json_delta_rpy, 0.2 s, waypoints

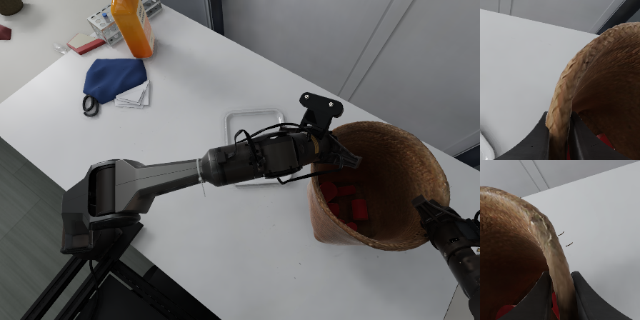R 449 -291 273, 72 19 -67, -7 -94 -34, 15. L 465 -63 264, 69 -26 -67, -4 -95 32, 14. Camera 157 -50 762, 30 22 -93, 58 -81 0

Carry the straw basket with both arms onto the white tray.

{"right": {"position": {"x": 14.2, "y": 95.6, "z": 8.6}, "rotation": {"roll": 0.5, "pitch": -0.9, "yaw": -0.3}, "grip": 0.00}, "left": {"position": {"x": 14.6, "y": 94.7, "z": 6.9}, "rotation": {"roll": 0.1, "pitch": -0.6, "yaw": -1.1}, "grip": 0.00}}
